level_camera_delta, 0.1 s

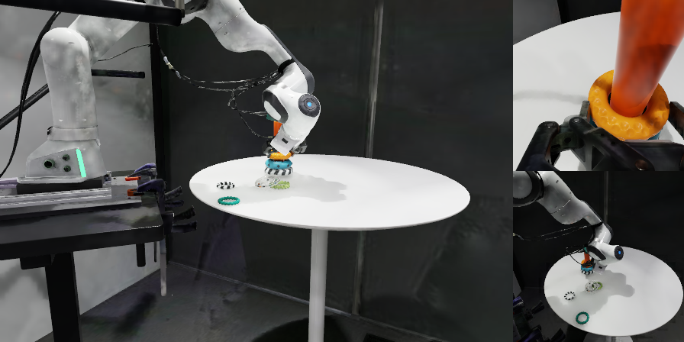R 85 273 1410, -19 57 80, 97 0 23, 86. Camera 345, 0 23 97, 100 0 0

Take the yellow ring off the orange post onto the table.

R498462497500499501461
